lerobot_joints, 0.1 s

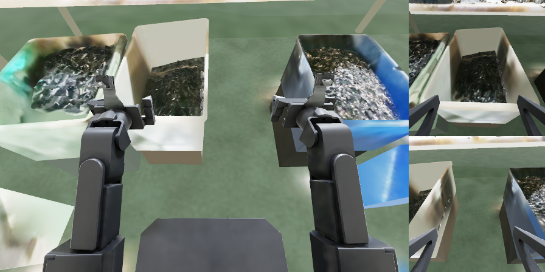R joints 2 5 -1 -112 -6 -1 43, 557 -220 -7, 93 3 -38, 2 -100 -3, 99. L joints -3 -4 1 114 5 1 -42, 550 225 0, 94 0 -35, 1 -100 1, 99. Torso joints 140. Base. Camera 220 24 381, 50 0 -87, 0 -100 -1
{"right_j1.pos": 1.5, "right_j2.pos": 4.8, "right_j3.pos": -0.6, "right_j4.pos": -112.1, "right_j5.pos": -6.4, "right_j6.pos": -0.9, "right_j7.pos": 42.6, "right_grip.pos": 99, "left_j1.pos": -2.8, "left_j2.pos": -4.5, "left_j3.pos": 1.1, "left_j4.pos": 113.9, "left_j5.pos": 5.1, "left_j6.pos": 1.5, "left_j7.pos": -41.9, "left_grip.pos": 99, "t1.pos": 140.0, "forward.pos": 0.0, "left.pos": 0.0, "turn_left.pos": 0.0}

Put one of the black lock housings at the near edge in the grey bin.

{"right_j1.pos": 1.5, "right_j2.pos": 4.8, "right_j3.pos": -0.6, "right_j4.pos": -112.1, "right_j5.pos": -6.4, "right_j6.pos": -0.9, "right_j7.pos": 42.6, "right_grip.pos": 100, "left_j1.pos": -2.8, "left_j2.pos": -4.5, "left_j3.pos": 1.1, "left_j4.pos": 113.9, "left_j5.pos": 5.1, "left_j6.pos": 1.5, "left_j7.pos": -41.9, "left_grip.pos": 99, "t1.pos": 140.0, "forward.pos": 9.5, "left.pos": -3.8, "turn_left.pos": -1.0}
